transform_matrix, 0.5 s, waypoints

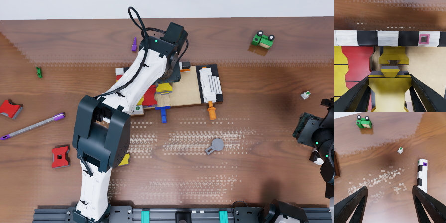R 247 -338 205, 67 -24 -70, -33 -94 1, 63. L 447 62 88, 28 4 -96, 11 -99 -1, 52. Camera 54 30 794, 35 2 -93, 0 -100 -2
right matrix: 0.662 -0.334 0.671 0.247 -0.230 -0.942 -0.243 -0.338 0.713 0.006 -0.701 0.205; gripper: 0.063
left matrix: 0.954 0.115 0.276 0.447 0.107 -0.993 0.041 0.062 0.279 -0.010 -0.960 0.088; gripper: 0.052

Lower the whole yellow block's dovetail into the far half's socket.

right matrix: 0.667 -0.326 0.670 0.246 -0.227 -0.946 -0.234 -0.337 0.710 0.004 -0.704 0.205; gripper: 0.062
left matrix: 0.956 0.107 0.274 0.445 0.104 -0.994 0.026 0.056 0.276 0.003 -0.961 0.086; gripper: 0.011
